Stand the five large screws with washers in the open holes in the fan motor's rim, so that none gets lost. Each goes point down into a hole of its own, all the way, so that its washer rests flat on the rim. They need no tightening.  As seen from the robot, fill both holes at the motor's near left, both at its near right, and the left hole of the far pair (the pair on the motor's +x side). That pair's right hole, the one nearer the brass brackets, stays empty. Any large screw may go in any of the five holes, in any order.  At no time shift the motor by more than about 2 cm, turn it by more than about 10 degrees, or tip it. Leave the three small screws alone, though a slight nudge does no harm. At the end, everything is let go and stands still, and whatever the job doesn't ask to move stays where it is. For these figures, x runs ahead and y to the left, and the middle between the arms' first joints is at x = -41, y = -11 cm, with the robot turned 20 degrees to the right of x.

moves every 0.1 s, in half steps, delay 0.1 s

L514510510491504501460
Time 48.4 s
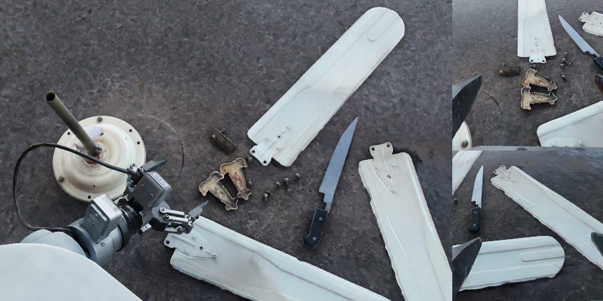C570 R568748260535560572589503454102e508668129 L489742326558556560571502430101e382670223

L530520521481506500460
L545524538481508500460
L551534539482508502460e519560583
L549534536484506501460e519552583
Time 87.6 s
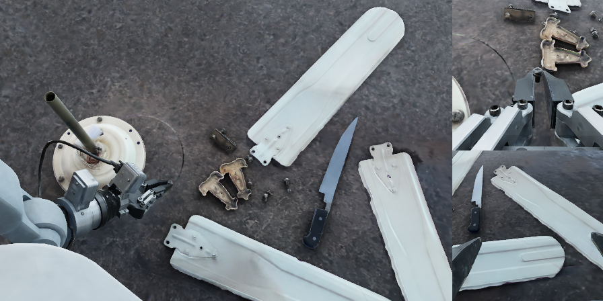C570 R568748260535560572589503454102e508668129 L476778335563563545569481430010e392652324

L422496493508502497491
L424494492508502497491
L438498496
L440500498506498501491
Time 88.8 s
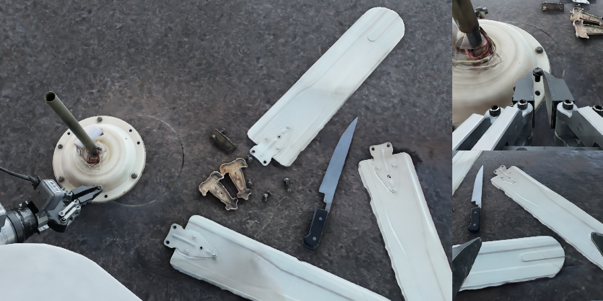C570 R568748260535560572589503454102e508668129 L441775331566552554567492426010e365651288

L469504500518496495491e488546358
L463508502517494496491
L463508509515494498491
L471508511511494498491e523540402
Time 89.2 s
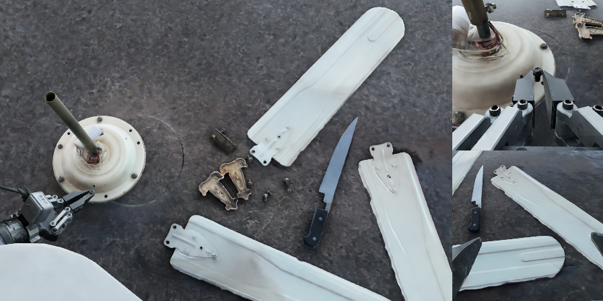C570 R568748260535560572589503454102e508668129 L438776329568542560567498426010e364659265

L474508507506494498491e522532427
L480508506
L486510504
L497512499e518520465
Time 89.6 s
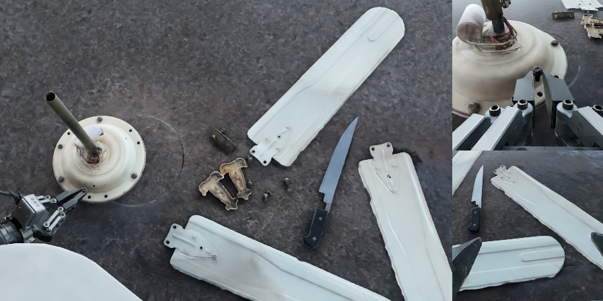C570 R568748260535560572589503454102e508668129 L434777330567539563569500427010e368665252

L502512496e523524454
L497508502
L498506504
L501506502e513512480
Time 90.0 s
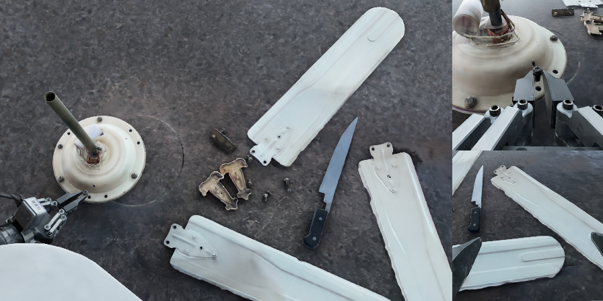C570 R568748260535560572589503454102e508668129 L434779330567539563569500427010e371668246

L501504497e512510481
L497500502
hold
hold
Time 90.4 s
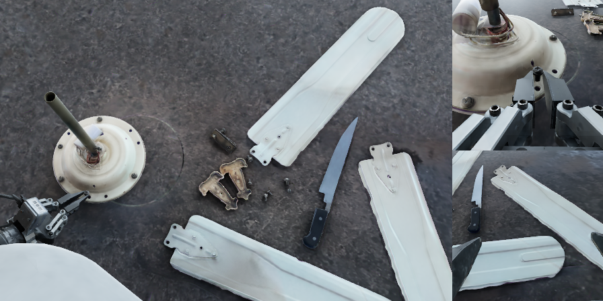C570 R568748260535560572589503454102e508668129 L435779330567539563569500427010e372669244

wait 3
L499506498
L498512494
L500514496
L502514496e527522471
L502510499e530524465
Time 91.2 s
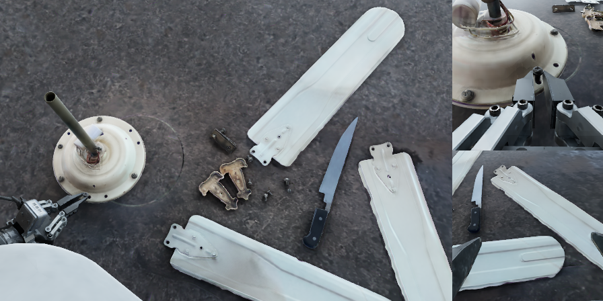C570 R568748260535560572589503454102e508668129 L434781329567540563568500427010e373670244

L496506505
L498504508
L503504505
L504504502e523516476
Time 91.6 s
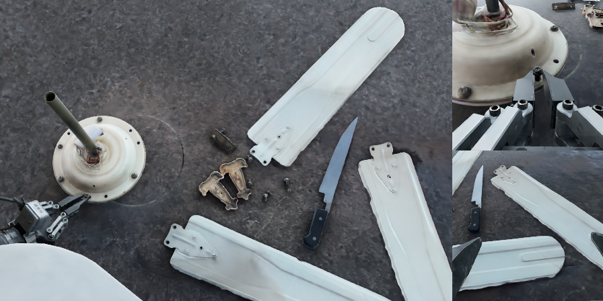C570 R568748260535560572589503454102e508668129 L434783329566539564569501428010e377674240

L504504500e527518471
L499502506
L500502507
L502502503
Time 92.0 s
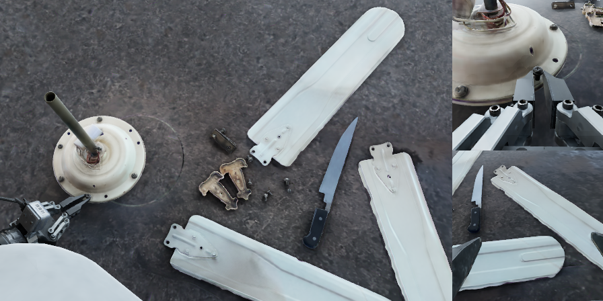C570 R568748260535560572589503454102e508668129 L435783329567539563569500427010e380676237

L504504502e521514484
L503504501e525516479
L500502504
L499504503
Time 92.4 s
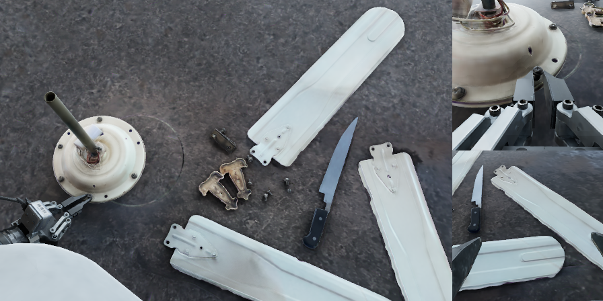C570 R568748260535560572589503454102e508668129 L435784330567539563569500427010e383678235

L501504502
L500504500e515510490
L499504498e519512488
hold
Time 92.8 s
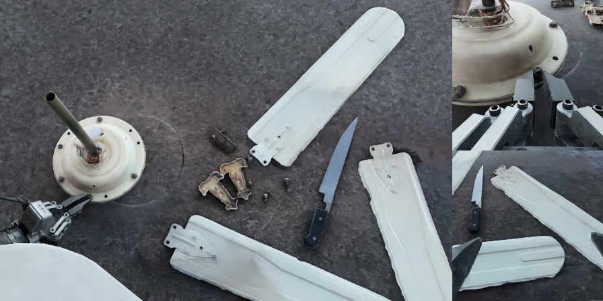C570 R568748260535560572589503454102e508668129 L435784329567539563568500427010e384679234

hold
hold
hold
L501502502500500500514
L500500500500500500508
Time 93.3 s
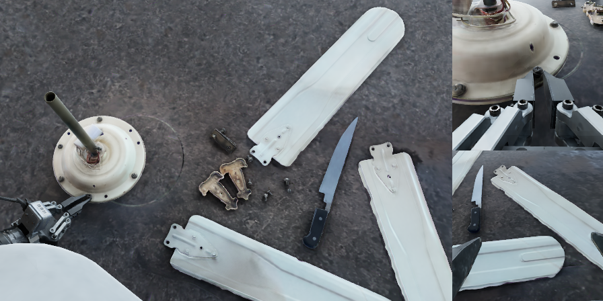C570 R568748260535560572589503454102e508668129 L435785330567539563569500427010e385680233

L500494500500500500505
L499488498
L497478495
L496472493e498484475
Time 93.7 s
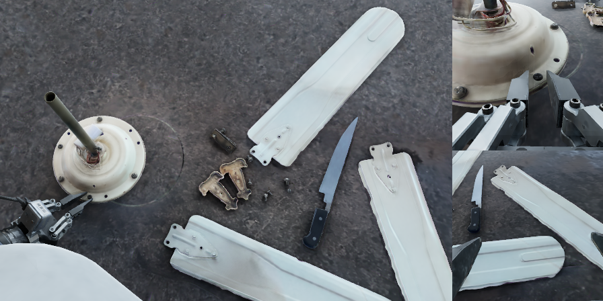C570 R568748260535560572589503454102e508668129 L435783330567539563569500427017e385679232

L513470494504508510500e493480474
L533472493506516520500
L557476504508520523500
L573484511511524524500
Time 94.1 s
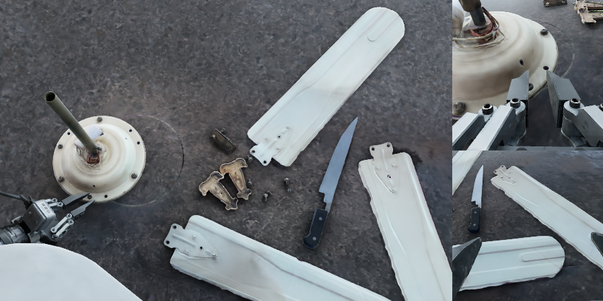C570 R568748260535560572589503454102e508668129 L438780328566546559563509423017e383675228

L556488510509518514500
L555492512507516512500
L563504514508520521500
L560492516509516514500e490504525
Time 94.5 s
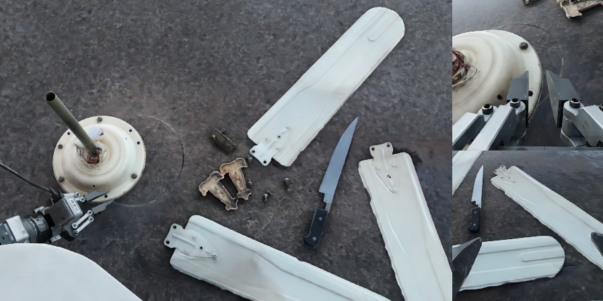C570 R568748260535560572589503454102e508668129 L449781329567553552550521416017e382675230

L560492516509518514500e490506533
L567506512508524521500
L556494514507516512500
L556492517509518511500
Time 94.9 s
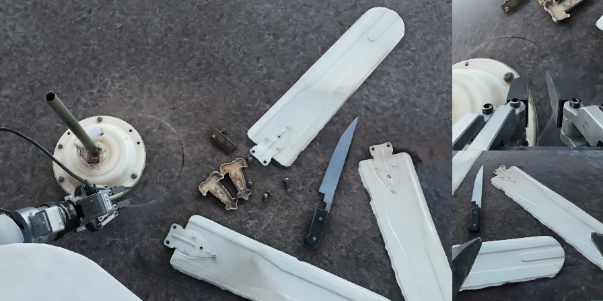C570 R568748260535560572589503454102e508668129 L460781332566559547535531412017e382677236

L559506515510526520500
L576500523511530521500
L578498522511530521500
L574500519512532519500
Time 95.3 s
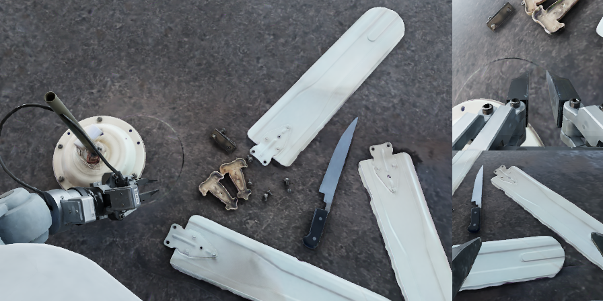C570 R568748260535560572589503454102e508668129 L471783335564566539514541410017e382681244

L571500519512532519500
L567504519510532520500
L568502518510532520500
L561500521512532519500
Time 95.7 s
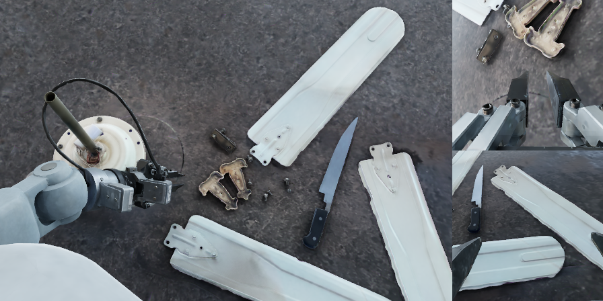C570 R568748260535560572589503454102e508668129 L482785338562572531490547412017e384684256

L556502517511534517500
L548506517509534518500
L544504517509534518500
L540502515511534517500
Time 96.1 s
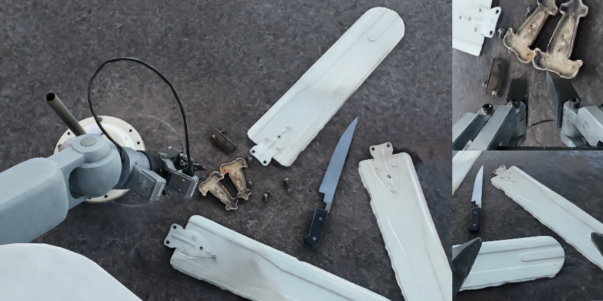C570 R568748260535560572589503454102e508668129 L494786342557579522460550423017e390688271

L535504514510534515500
L533506510508534516500
L529504515510534515500
L527502513510534515500
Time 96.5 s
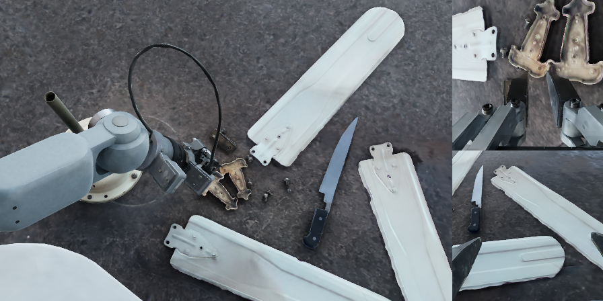C570 R568748260535560572589503454102e508668129 L501787345552584514437549439017e395689284

L522504512510534515500
L523502509509536514500
L518504510510536515500
L516504511510536515500
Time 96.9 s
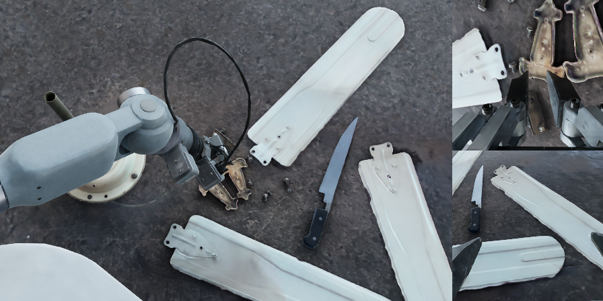C570 R568748260535560572589503454102e508668129 L505788346545589507419544461017e401689294

L516504511509536514500
L514504510509536511500
L513504509509536511500
L513504506509534514500
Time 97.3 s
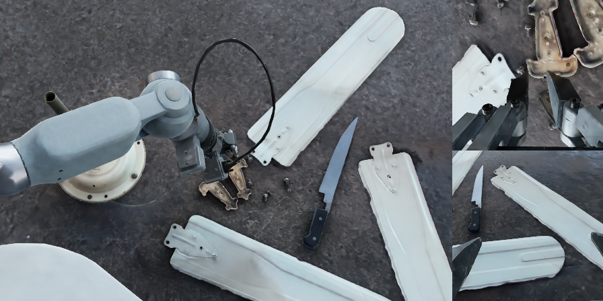C570 R568748260535560572589503454102e508668129 L508789348538592502409538487017e408688302

L514502508509534514500
L515502505509536511500e528478548
L509504506509536511500e524472553
L504504510510538512500
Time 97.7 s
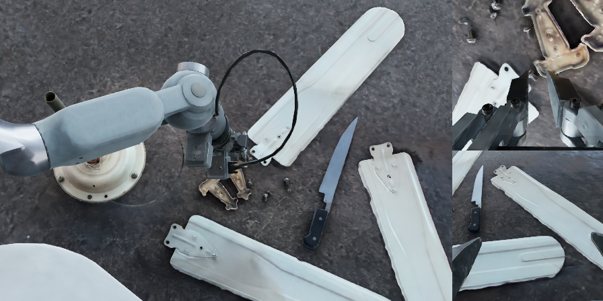C570 R568748260535560572589503454102e508668129 L511789349531595499406531513017e414686310

L505502508509536511500
L508502505507536512500
L508502502507536512500e531468549
L510502505509536511500e532460553
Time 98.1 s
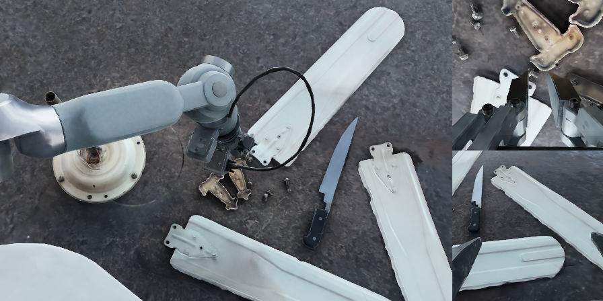C570 R568748260535560572589503454102e508668129 L512790351522597498411521540017e420682317

L502502511512538511500
L500504507510536512500
L506504501507536512500
L509504504510536512500
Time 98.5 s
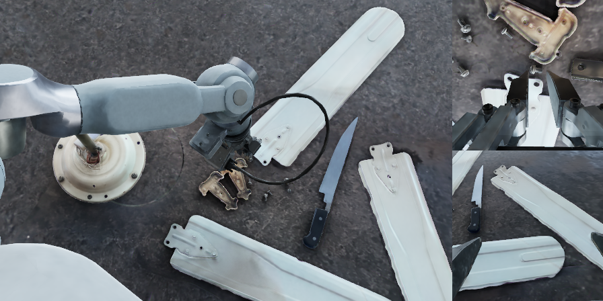C570 R568748260535560572589503454102e508668129 L513790352515599500423511563017e427675325

L503504512513536513500
L504508507508528509500e544458536
L501508509505520508500e540468526
L498508508503510505500
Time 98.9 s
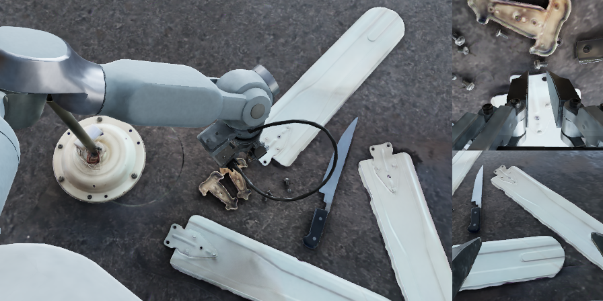C570 R568748260535560572589503454102e508668129 L515791353509600504438502578017e435668333

L499510503
L496508500
L497504499e510488508
L498502497e510486508
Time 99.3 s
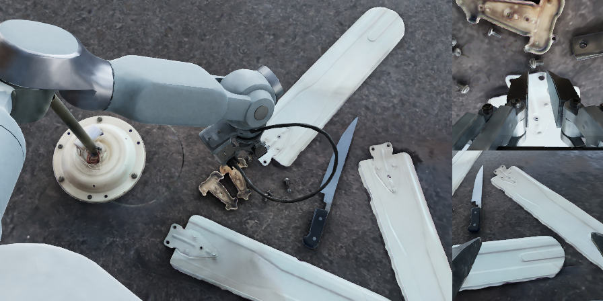C570 R568748260535560572589503454102e508668129 L515792355508600505440500580017e438666334

hold
hold
hold
hold
